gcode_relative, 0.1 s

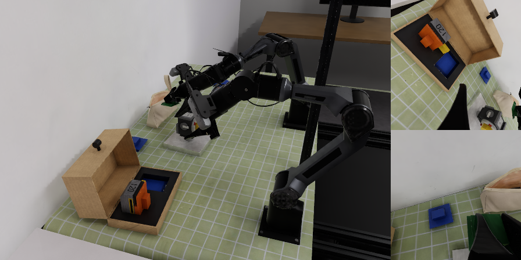R 465 -30 171, 82 -9 -56, -22 -96 -17, 24. L 285 300 270, 77 7 -64, 58 -49 65, 61. Camera 0 1059 745, 27 -81 -52, -95 -32 0

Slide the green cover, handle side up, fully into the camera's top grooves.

T1 G91 G1 X-0.6 Y1.6 Z-2.5 A-0.8 B-0.3 C0.3 S0.0
T2 G91 G1 X-3.9 Y0.7 Z-1.0 A-0.1 B0.6 C0.2 S61.6
